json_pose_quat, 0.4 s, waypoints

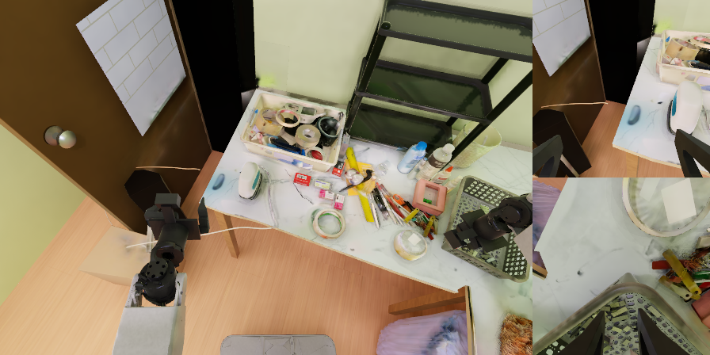R 400 -499 113, -1 1 -100, 96 27 0, 25. L 455 258 248, 94 2 -33, 1 -100 -3, 89. Base. Camera 162 60 835, 53 -1 -85, 0 -100 1
{"right": {"position": [0.400, -0.499, 0.113], "rotation": [0.006, -0.604, -0.797, -0.003], "gripper": 0.025}, "left": {"position": [0.455, 0.258, 0.248], "rotation": [0.017, -0.815, 0.005, -0.579], "gripper": 0.089}, "base": [0.000, 0.000, 0.000]}

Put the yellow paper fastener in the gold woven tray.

{"right": {"position": [0.498, -0.451, 0.097], "rotation": [-0.065, -0.458, -0.886, 0.028], "gripper": 0.026}}
